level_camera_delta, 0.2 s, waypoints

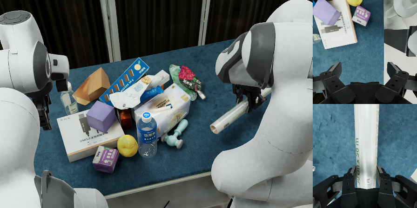R 305 1051 845, -3 100 -2, 65 0 -76, 35. L -300 852 649, 0 100 -3, 18 -3 -98, 85. Camera 1158, 0 78 63, 100 0 0

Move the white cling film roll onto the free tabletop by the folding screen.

R509546500500499499465
